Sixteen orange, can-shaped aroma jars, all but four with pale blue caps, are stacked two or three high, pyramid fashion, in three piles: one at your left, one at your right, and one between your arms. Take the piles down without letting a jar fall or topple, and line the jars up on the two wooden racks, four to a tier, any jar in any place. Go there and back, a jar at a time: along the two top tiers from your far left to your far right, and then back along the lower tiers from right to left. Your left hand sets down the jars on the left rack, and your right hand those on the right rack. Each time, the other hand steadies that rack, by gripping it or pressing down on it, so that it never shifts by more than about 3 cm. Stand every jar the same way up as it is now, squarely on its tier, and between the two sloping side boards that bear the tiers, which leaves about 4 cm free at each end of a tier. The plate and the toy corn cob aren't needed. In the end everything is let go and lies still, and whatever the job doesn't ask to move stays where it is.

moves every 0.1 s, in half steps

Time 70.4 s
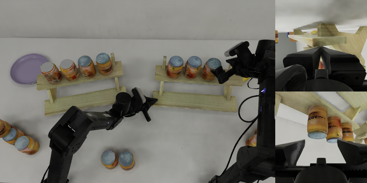C562 R576662364462571560417501445077 L518710350587526541458499591000

R451512396496484500500 L495524496494500506500
R424530396500482500500 L494524494494500506500
R407536403502478499506 L494524494494500506500
R406536413504476500506 L494524494494498506500
R407540414503476501506 L496524493494498506500
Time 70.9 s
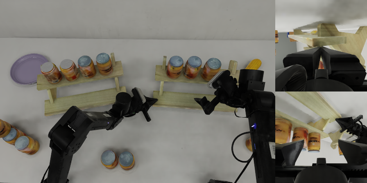C562 R555670336451571550429499430083 L518710350587525541458499591000

R407542414502478499500 L495524496494498506500
R407540414502478499500 L495524496493500507500
R407538414502478499500 L495524496493500507500
R407540414502478499500 L494524494494498506500
R409540413502480499500 L494524494494498506500
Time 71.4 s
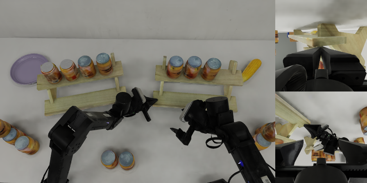C562 R531681312441572537447500415085 L518710350587526541458499591000

R410540415503482501500 L495524496494498506500
R410538418503482501500 L495524496494500506500
R408536419503486501500 L494524494494500506500
R408536419503488501500 L494524494494500506500
R413534427502492503500 L494524494494500506500
